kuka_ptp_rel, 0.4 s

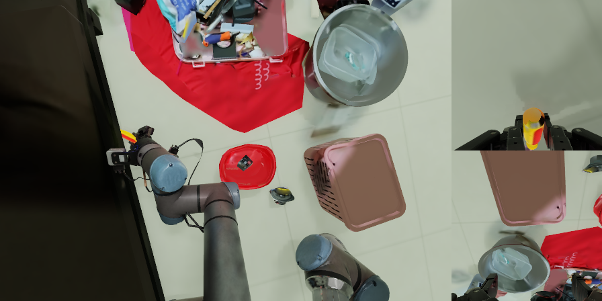R joints 45 -127 110 -95 -71 -42, 371 -283 413, 49 -4 -87, 3 100 -3, 87. L joints 85 -62 125 -175 -56 -53, 587 414 17, 39 52 -76, -80 60 0, 26. Camera 521 153 654, -6 -7 -100, -20 -98 8

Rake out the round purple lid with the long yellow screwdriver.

L: PTP_REL {A1 1.15, A2 2.27, A3 -2.05, A4 -5.52, A5 -5.11, A6 11.14}
L: GRIP(0.3)
